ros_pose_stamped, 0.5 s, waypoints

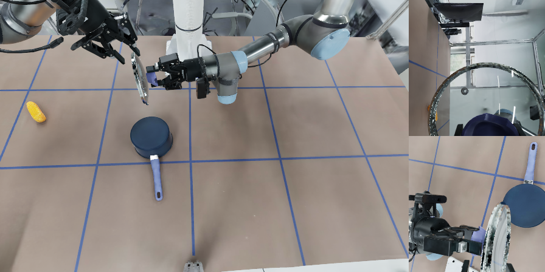R 413 -169 409, -7 38 -92, 19 -90 -39, 48. L 405 -129 313, 19 -98 0, -1 -1 100, 63. Camera 854 -1 808, -42 6 -91, 6 100 4
right_pose: {position: {x: 0.4130, y: -0.1688, z: 0.4088}, orientation: {x: -0.975, y: -0.099, z: 0.017, w: 0.196}}
right_gripper: {position: 0.0477}
left_pose: {position: {x: 0.4054, y: -0.1288, z: 0.3129}, orientation: {x: 0.706, y: 0.067, z: 0.071, w: 0.702}}
left_gripper: {position: 0.0627}

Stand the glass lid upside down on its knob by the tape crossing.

right_pose: {position: {x: 0.4101, y: -0.1591, z: 0.3832}, orientation: {x: -0.976, y: -0.095, z: 0.020, w: 0.195}}
right_gripper: {position: 0.0000}
left_pose: {position: {x: 0.4054, y: -0.1285, z: 0.3126}, orientation: {x: 0.706, y: 0.068, z: 0.072, w: 0.702}}
left_gripper: {position: 0.0221}
